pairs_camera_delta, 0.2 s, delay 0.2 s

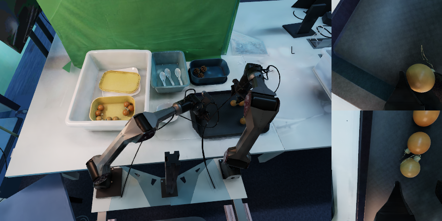R 394 -72 979, 1 50 87, 27 83 -48, 51. L 206 19 984, 38 26 89, 56 70 -44, 36. Camera 893, -1 -51 -86

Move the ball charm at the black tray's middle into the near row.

R: position x=+0 y=+0 z=+0 grip=+1 | L: position x=+6 y=+2 z=+7 rotation rx=+1.8 ry=+1.2 rz=+0.4 grip=+16
